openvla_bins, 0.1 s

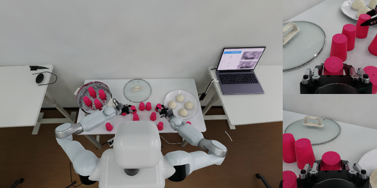R 161 113 1501, -38 -38 85, 89 -39 23, 47. L -72 132 1493, 60 -4 80, 59 69 -42, 47. Camera 1414, -1 -51 -86

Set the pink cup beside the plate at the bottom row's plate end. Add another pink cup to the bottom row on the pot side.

128 126 124 128 129 128 115 128 126 124 128 128 128 114
